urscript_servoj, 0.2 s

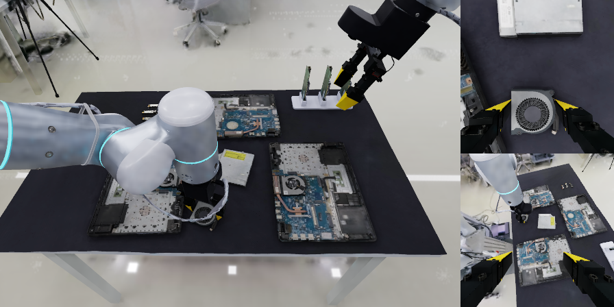R joints 53 -17 -23 104 -13 16 -40, 559 -223 349, 2 39 -92, 96 -25 -9, 84. L joints -15 -47 13 103 48 41 -25, 496 87 15, 1 0 -100, -38 -93 0, 69. Camera 110 11 679, 67 0 -74, -4 -100 -3
servoj([0.9297, -0.2922, -0.4073, 1.8076, -0.2333, 0.2865, -0.7049]) # right
rq_move(3) # right
servoj([-0.2636, -0.8236, 0.2227, 1.7913, 0.8429, 0.7147, -0.4430]) # left
rq_move(46) # left

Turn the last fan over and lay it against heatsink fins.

servoj([0.9018, -0.2323, -0.4110, 1.8589, -0.1654, 0.3676, -0.6771]) # right
rq_move(0) # right
servoj([-0.2751, -0.8050, 0.2178, 1.7951, 0.8334, 0.6967, -0.4388]) # left
rq_move(168) # left
